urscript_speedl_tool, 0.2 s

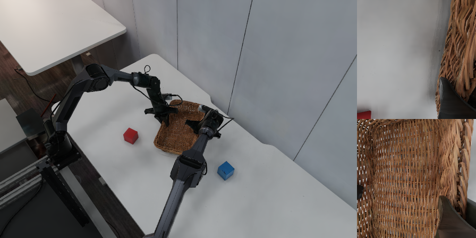R 93 1059 776, -20 90 38, 92 31 -25, 14. L -62 1062 833, 25 93 -28, 91 -33 -26, 13. Camera 1121, 0 78 63, 100 0 0

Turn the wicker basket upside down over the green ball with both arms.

speedl(in_tool([0.061, -0.033, -0.155, -0.14, 0.37, -0.12]), a=5) # right
rq_move(255) # right
speedl(in_tool([-0.005, 0.061, -0.130, -0.16, 0.32, 0.17]), a=5) # left
rq_move(255) # left
